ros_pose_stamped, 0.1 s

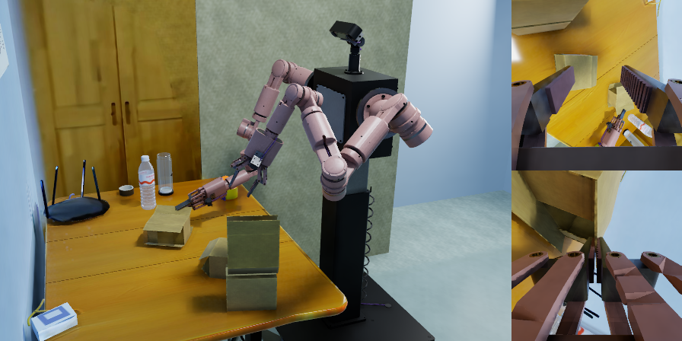R 578 -137 95, 95 14 -28, 21 37 91, 2. L 473 272 314, 42 -19 -89, 78 -41 46, 55. Camera 936 1676 911, -32 -88 -34, -94 34 0
right_pose: {position: {x: 0.5780, y: -0.1372, z: 0.0955}, orientation: {x: 0.410, y: 0.685, z: 0.383, w: 0.464}}
right_gripper: {position: 0.0020}
left_pose: {position: {x: 0.4734, y: 0.2716, z: 0.3142}, orientation: {x: 0.829, y: 0.505, z: 0.134, w: 0.198}}
left_gripper: {position: 0.0545}

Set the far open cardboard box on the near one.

right_pose: {position: {x: 0.5785, y: -0.1460, z: 0.0965}, orientation: {x: 0.349, y: 0.722, z: 0.413, w: 0.432}}
right_gripper: {position: 0.0000}
left_pose: {position: {x: 0.4801, y: 0.2250, z: 0.2794}, orientation: {x: 0.831, y: 0.465, z: 0.164, w: 0.256}}
left_gripper: {position: 0.0598}
